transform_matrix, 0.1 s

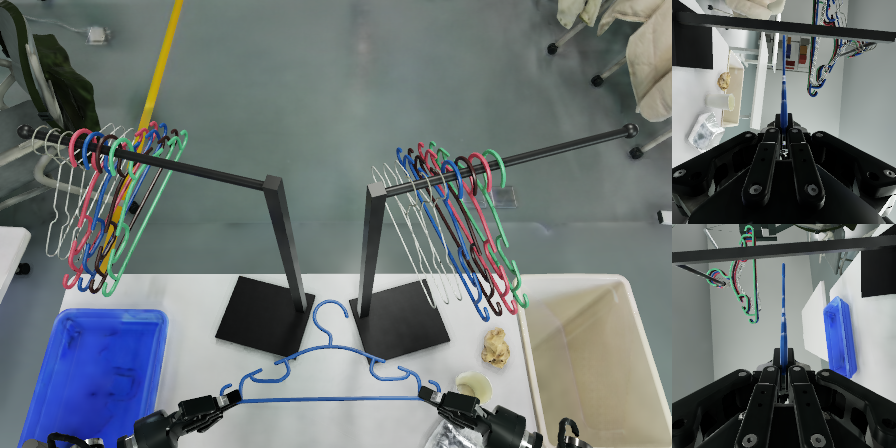R 305 -169 330, 42 90 -5, -9 -1 -100, 6. L 294 169 328, 45 -89 -3, 9 1 100, 6. Camera 159 -25 1223, 48 2 -88, 2 -100 -1
right matrix: 0.902 -0.091 0.423 0.305 -0.426 -0.013 0.905 -0.169 -0.077 -0.996 -0.050 0.330; gripper: 0.006
left matrix: 0.889 0.091 0.449 0.294 0.450 0.010 -0.893 0.169 -0.086 0.996 -0.032 0.328; gripper: 0.006

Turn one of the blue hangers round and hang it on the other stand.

right matrix: 0.901 -0.090 0.424 0.305 -0.427 -0.013 0.904 -0.169 -0.075 -0.996 -0.050 0.330; gripper: 0.040
left matrix: 0.890 0.091 0.447 0.294 0.448 0.011 -0.894 0.169 -0.086 0.996 -0.031 0.329; gripper: 0.000
